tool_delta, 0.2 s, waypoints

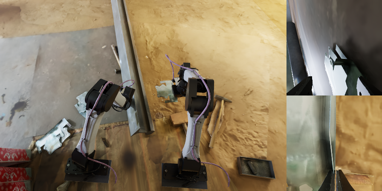R 211 918 565, -10 99 6, 98 9 16, 1. L -223 953 592, -68 44 59, 33 90 -28, 44. Camera 1023, 0 85 53, 100 0 0

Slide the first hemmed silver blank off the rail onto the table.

R517523544494500530499 L463508521515484501501
